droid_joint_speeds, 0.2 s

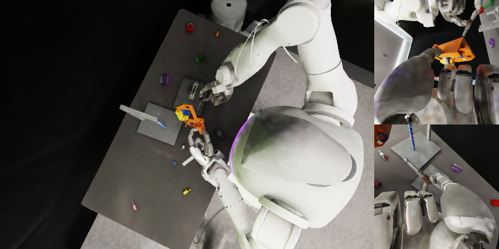R joints 133 -21 -81 118 120 -8 -11, 381 -124 125, 60 66 -46, 71 -17 68, 12, tips -48 -77 196, -46 -95 195, -29 -70 100, -9 -76 95, 8 -85 85. L joints -19 -30 63 120 -78 -20 9, 324 27 198, 33 -93 14, 90 27 -34, 14, tips -43 86 191, -41 107 191, -23 78 97, -4 79 90, 17 85 83. Camera 347 107 1089, 4 -9 -100, -90 -44 0

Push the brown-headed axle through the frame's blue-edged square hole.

[0.02, 0.03, 0.05, 0.04, 0.06, -0.02, 0.04, 1.00, 0.000, 0.000, 0.000, 0.000, 0.000, 0.000, 0.000, 0.000, 0.000, 0.000, 0.000, 0.000, 0.000, 0.000, 0.000, 0.00, 0.00, 0.00, 0.00, 0.00, 0.00, 0.00, 1.00, 0.000, 0.000, 0.000, 0.000, 0.000, 0.000, 0.000, 0.000, 0.000, 0.000, 0.000, 0.000, 0.000, 0.000, 0.000]
